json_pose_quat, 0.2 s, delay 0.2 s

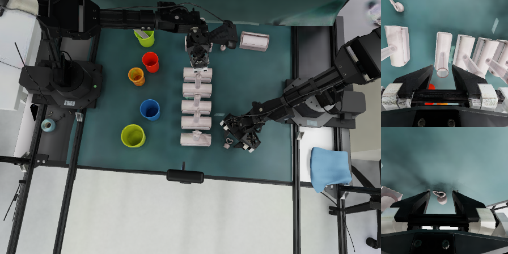R -177 -163 19, -24 21 -95, -64 -76 -1, 43. L 79 -17 149, 0 -12 -99, -99 -16 2, 36. Camera -315 -9 901, 20 1 -98, 8 -100 1
{"right": {"position": [-0.177, -0.163, 0.019], "rotation": [0.060, -0.927, 0.338, 0.153], "gripper": 0.043}, "left": {"position": [0.079, -0.017, 0.149], "rotation": [0.044, 0.762, -0.645, 0.037], "gripper": 0.036}}

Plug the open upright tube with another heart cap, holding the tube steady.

{"right": {"position": [-0.188, -0.154, 0.018], "rotation": [0.031, -0.965, 0.228, 0.127], "gripper": 0.044}, "left": {"position": [0.078, -0.008, 0.155], "rotation": [0.153, 0.743, -0.629, 0.168]}}
